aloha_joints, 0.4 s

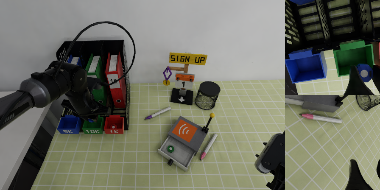R joints 9 38 -24 -5 40 -43, 194 -281 162, 64 4 -76, 63 -59 51, 32. L joints -18 96 -73 5 64 -8, 332 219 142, 14 6 -99, -18 -98 -8, 23. Camera 23 24 591, 67 4 -74, 0 -100 -5
[-0.306, 1.683, -1.266, 0.089, 1.125, -0.141, 0.23, 0.156, 0.658, -0.419, -0.083, 0.701, -0.757, 0.32]

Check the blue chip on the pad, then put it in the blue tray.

[-0.007, 1.656, -1.224, 0.061, 1.102, -0.026, 0.16, 0.156, 0.658, -0.419, -0.083, 0.701, -0.757, 0.31]
